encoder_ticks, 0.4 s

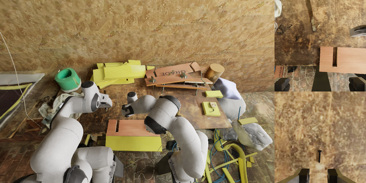R joints 59 36 -19 -118 23 150 65, 451 63 50, 0 0 -100, 6 -100 0, 24. L joints 1 -39 -1 -158 0 119 45, 332 308 328, 2 1 -100, 0 -100 -1, 78. Camera -117 35 1091, 62 -2 -79, -4 -100 -1
2725,2461,1830,710,2309,3758,2787,24,2060,1601,2038,255,2051,3405,2563,78

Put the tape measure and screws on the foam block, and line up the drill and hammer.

2725,2465,1825,714,2310,3755,2787,24,2060,1601,2038,255,2051,3405,2563,78
